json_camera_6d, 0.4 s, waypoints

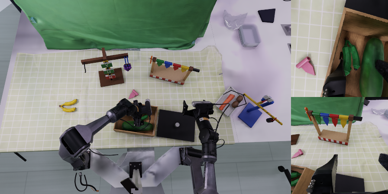R 254 30 900, -6 -61 79, 100 -1 7, 98. L -27 108 982, 25 29 92, 11 94 -32, 73. Camera 1045, 6 -30 -95
{"right": {"position": [0.254, 0.030, 0.900], "rotation": [0.033, -0.789, -0.613, 0.997, -0.013, 0.070], "gripper": 0.098}, "left": {"position": [-0.027, 0.108, 0.982], "rotation": [0.962, -0.186, -0.202, 0.114, 0.940, -0.322], "gripper": 0.073}}

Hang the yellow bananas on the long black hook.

{"right": {"position": [0.254, 0.030, 0.900], "rotation": [0.034, -0.789, -0.613, 0.997, -0.013, 0.071], "gripper": 0.099}, "left": {"position": [-0.024, 0.102, 0.979], "rotation": [0.958, -0.185, -0.220, 0.113, 0.945, -0.306], "gripper": 0.073}}
